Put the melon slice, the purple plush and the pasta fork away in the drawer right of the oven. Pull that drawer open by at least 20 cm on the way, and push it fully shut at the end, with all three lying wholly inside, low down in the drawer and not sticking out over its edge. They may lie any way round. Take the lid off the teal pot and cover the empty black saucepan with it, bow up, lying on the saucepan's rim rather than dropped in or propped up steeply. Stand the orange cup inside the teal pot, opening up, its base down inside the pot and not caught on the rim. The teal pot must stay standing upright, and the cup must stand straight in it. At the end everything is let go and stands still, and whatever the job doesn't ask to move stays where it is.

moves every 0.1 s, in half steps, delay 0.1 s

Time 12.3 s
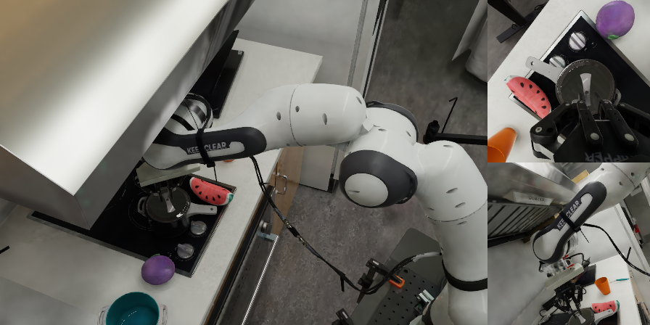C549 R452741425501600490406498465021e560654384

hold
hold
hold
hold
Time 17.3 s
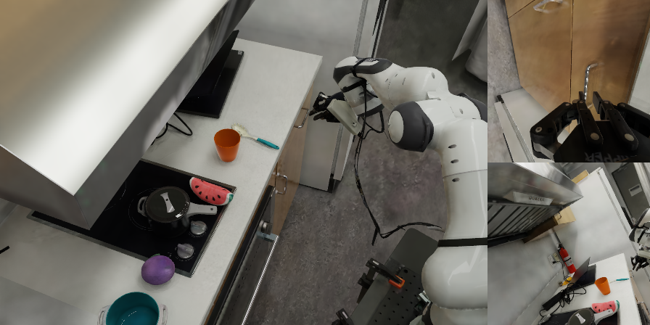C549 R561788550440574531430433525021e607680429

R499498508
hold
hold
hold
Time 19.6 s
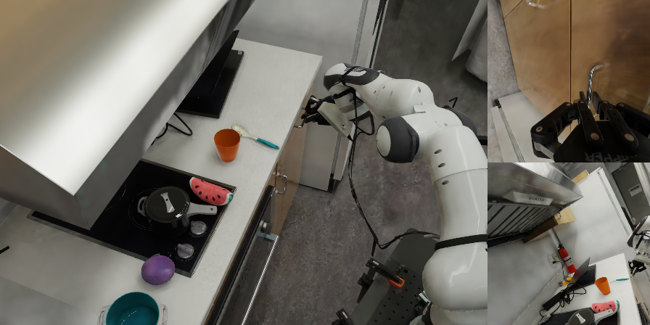C549 R556795553440574530431433527014e603692431

R499504502500500500491
R499504502500502500492
R499504502500502500492
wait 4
R520504493499502497492
R540504487498502495492
R569504475496502490492
R598504463495502485492
R632504450493502480492
R660504440492500477492
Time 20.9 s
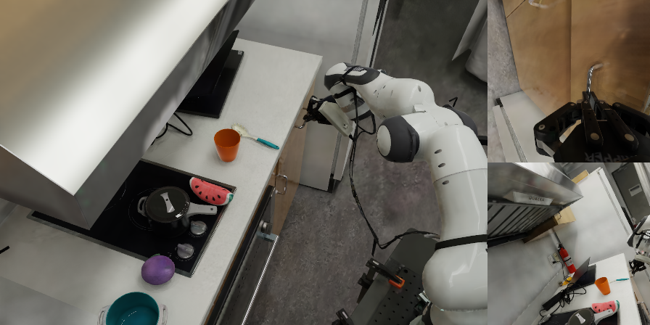C549 R558795553441575529429435527009e603690431

R679506432491500475492
R687506427492500473492
R690506426492500473492
R690506426495502472492
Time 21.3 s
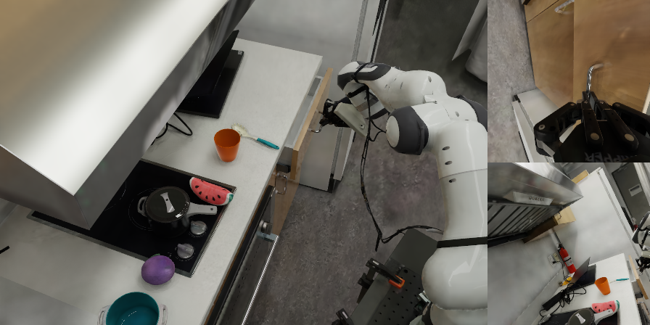C549 R573795547447581525425442530008e607682430

R680506429497502472492
R672506432497502472492
R659506437498500475492
R649506442497500477492
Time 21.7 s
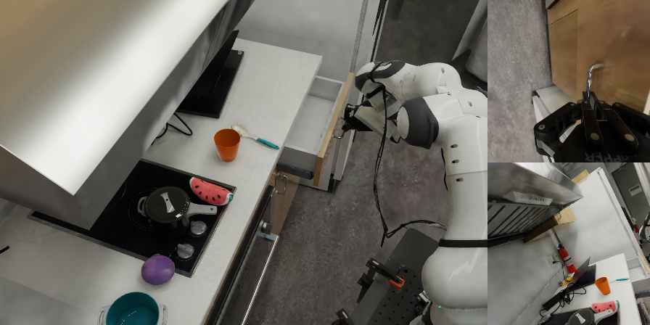C549 R592795540455587522420450532008e611674428

R631506447499500482492
R618506452502500486492
R597506461502500490492
R581506467501500492492
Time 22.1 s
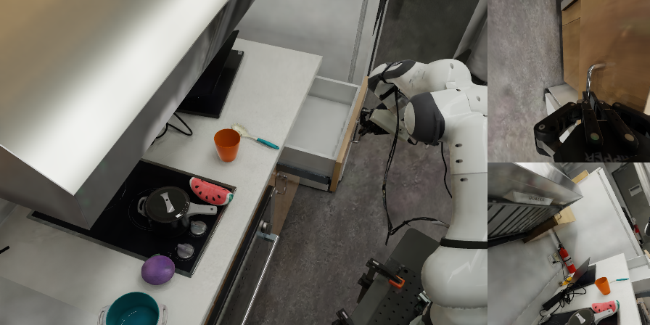C549 R605795535460589520417455533008e613670426

R564506473503500493492
R551506478503500493492
R524506489503500493492
R503506497503500493492
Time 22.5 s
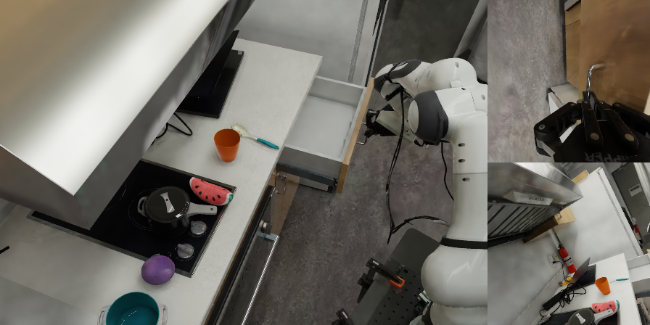C549 R609795533461590520417456533008e615669426

R503506497503500493492
R504506495503500493492
R506506496502500494492
R506506496
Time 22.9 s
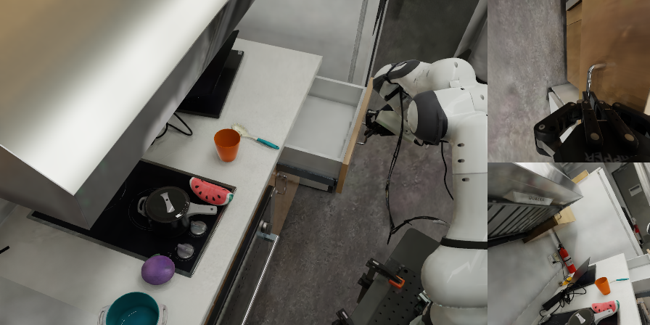C549 R608795533462590520416457533008e614669426

R506506496
R506506496
R506506496
R506506496
R506506496
R506506496
R506506496
R506506496
R506506496
R503502497503502497515
R500500500503502497515
R505474498502502494515
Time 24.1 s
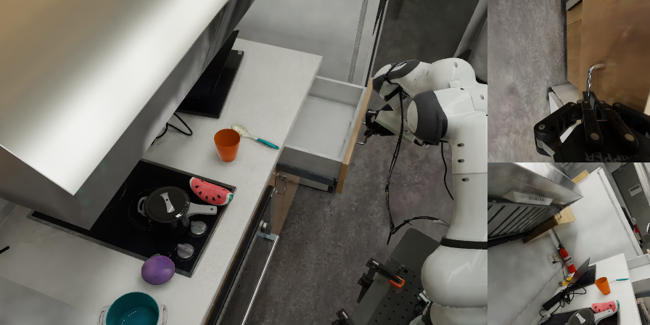C549 R609795534462590520416457533012e614669426

R508446492501500494507
R515400485496498483527
R522358474491498475527
R510342461488498471527
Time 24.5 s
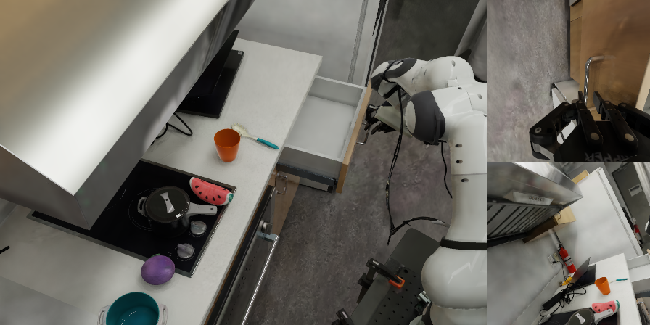C549 R611790536468593521413463534027e612667424

R496340448486500472520
R456370425486500481511
R424400409487500490500
R391424393488500497500
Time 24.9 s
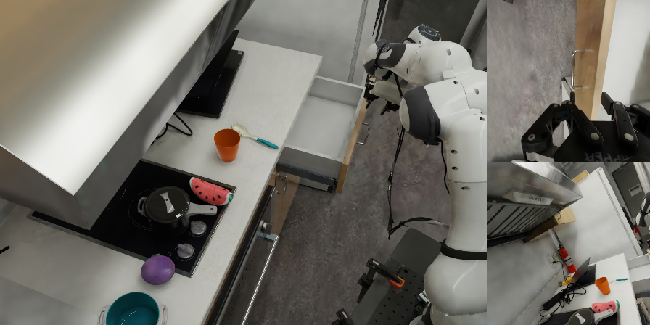C549 R608768536483597517409478535050e605656417

R371436384490500498500
R363436379489500500500
R359434377489500500500
R362432380491500501500
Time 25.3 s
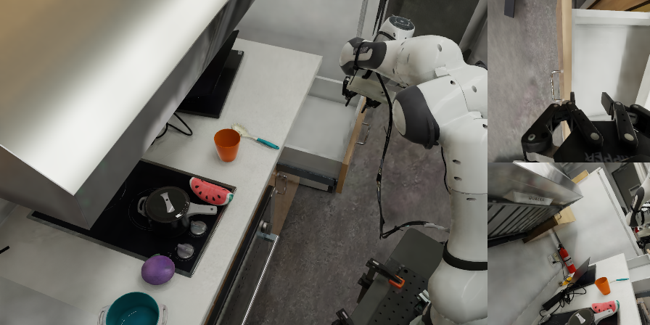C549 R587758527486598514409482536050e597648408

R366432380491500501500
R369432379489498500500
R371434380489498500500
R372434382490498498500
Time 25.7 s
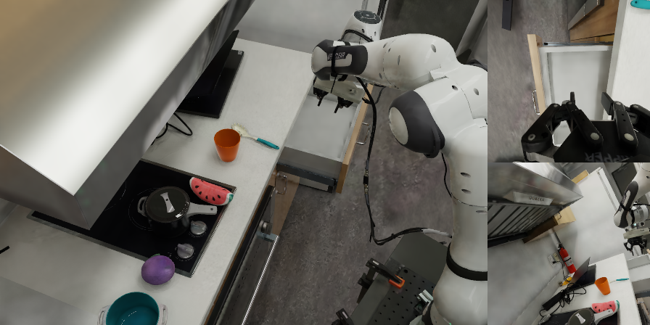C549 R563748516487598513409484537050e591641399

R373436385490498498500
R370444386490498498500
R369454388487498499500
R366466391488498497500
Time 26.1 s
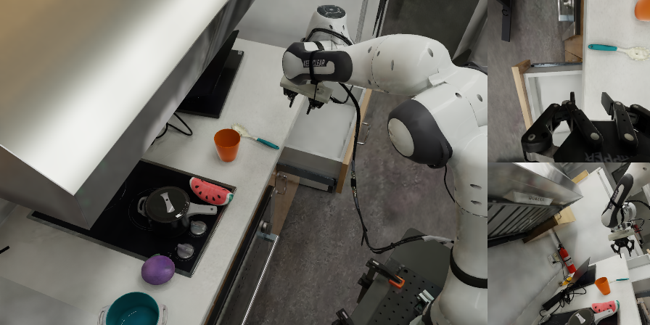C549 R540739504489599511409486538050e587637391

R364476396488498497500
R368484402490498498500
R373488409491498496500
R393494424491498496500
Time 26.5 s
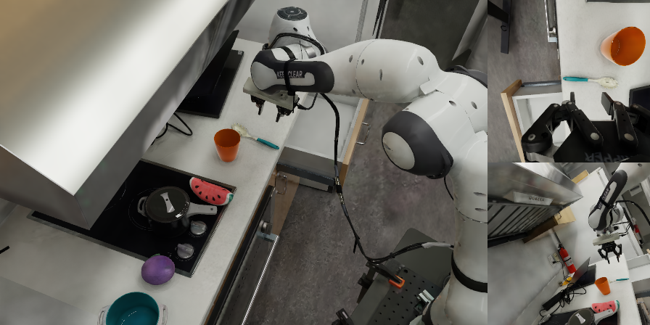C549 R516735491490599508409488539050e582637387

R409498438491498496500
R433504452491496496500
R453506463491496496500
R476518475493496497500
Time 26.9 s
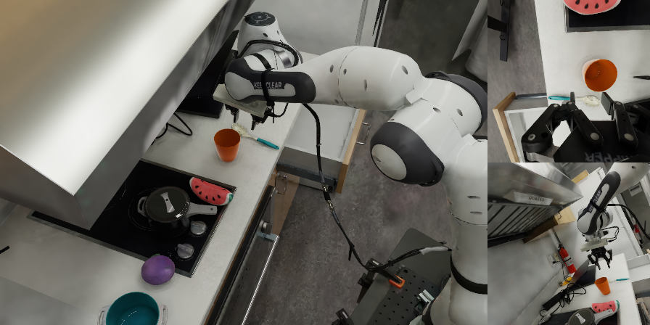C549 R500734482491599506409489540050e577640385

R493528482493496497500
R504524484494496498500
R508516486494496499500
R506506485496496500500
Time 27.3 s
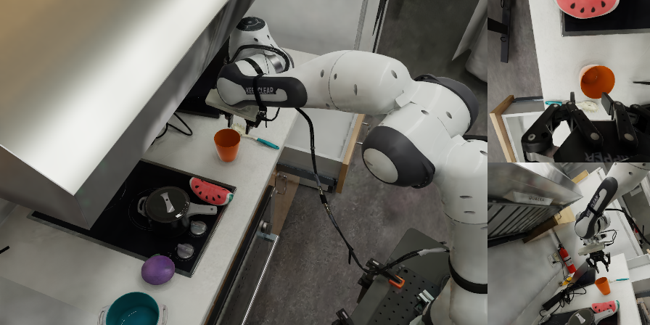C549 R498737482493600506409491540050e574642386

R506498485495496502500
R506498485495496502500
R507498483495496502500
R509498484495496502500
R509498484496496500500
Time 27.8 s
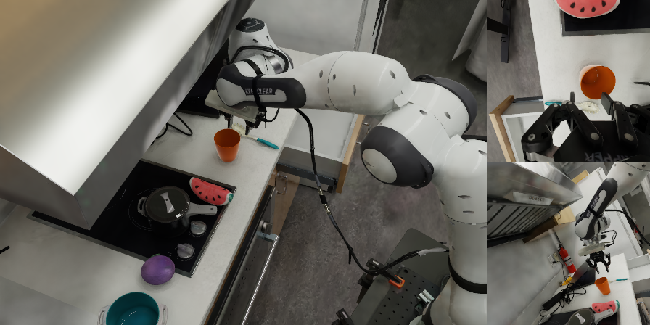C549 R497738482493600505409491541050e574642387

R508498486
R507496488
R507496490
R506498492
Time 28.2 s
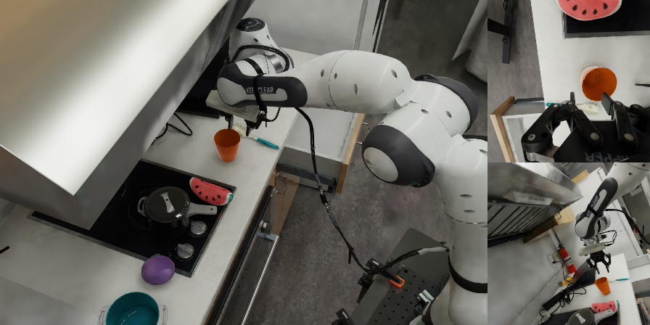C549 R498738481493600504409492540050e575642387

R504500495
R502500496
hold
hold
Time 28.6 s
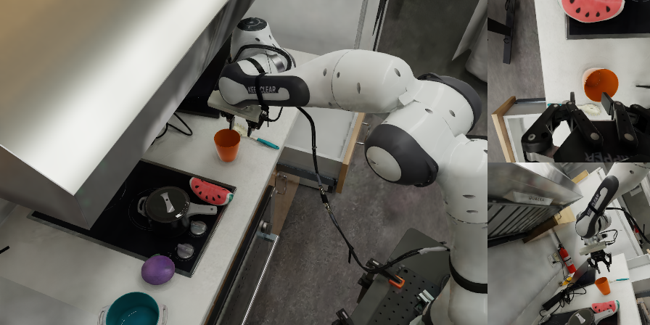C549 R499737480493600503408492539050e575641386

hold
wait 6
R496528500500500500478
R494554499500500500478
R491572501502500501480
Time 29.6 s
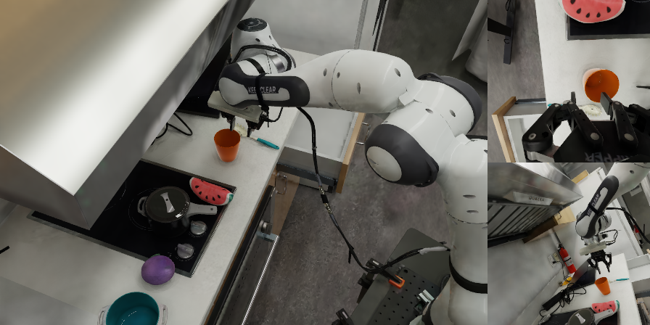C549 R499738479493600503408493539043e575641386

R489582506501500503490
R488572508
R490556509
R490534509
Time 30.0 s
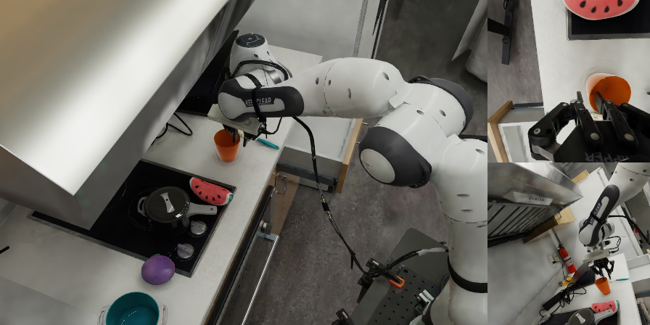C549 R498748478494600503408493539028e573643387

R492518509
R492508508
R492506508
R492506508501500503472
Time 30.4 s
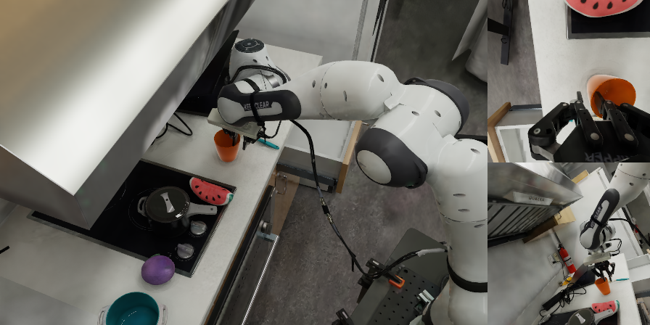C549 R498751479494600503408493539028e572645388

R492506508501500503472
R495506507499500502475
R496506505499500502484
R498504506500500500494
